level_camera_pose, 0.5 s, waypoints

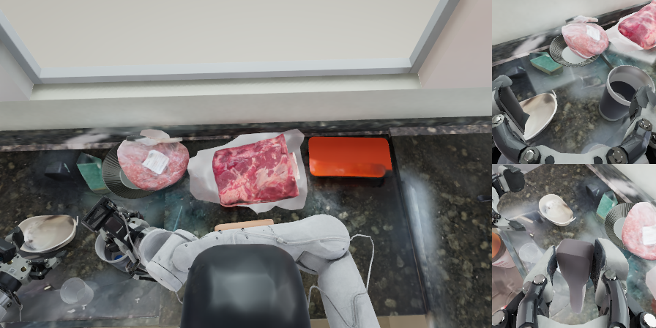R -314 923 300, -75 48 46, 54 4 84, 40. L -496 1005 285, 39 24 89, 91 0 -40, 120. Camera 1262, 0 90 44, 100 0 0
R422731325425548546554504584040 L376751321539524589591500460120

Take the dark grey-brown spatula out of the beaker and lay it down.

R438764326459586532574510566000 L381767313554516583584499446120
